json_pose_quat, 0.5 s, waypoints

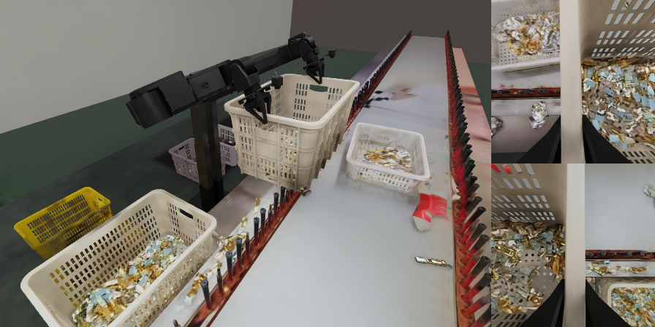R 549 -298 651, 53 1 -85, 2 -100 0, 18. L 545 209 649, 53 0 -85, 0 -100 -1, 19. Base. Camera 901 -940 980, -46 69 -56, 83 56 0
{"right": {"position": [0.549, -0.298, 0.651], "rotation": [0.001, -0.962, -0.008, -0.273], "gripper": 0.018}, "left": {"position": [0.545, 0.209, 0.649], "rotation": [0.003, -0.962, 0.003, -0.275], "gripper": 0.019}, "base": [0.000, 0.000, 0.000]}

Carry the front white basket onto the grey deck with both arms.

{"right": {"rotation": [0.002, -0.963, -0.007, -0.269], "gripper": 0.000}, "left": {"rotation": [0.005, -0.962, 0.003, -0.272], "gripper": 0.000}, "base": [0.024, -0.005, 0.000]}
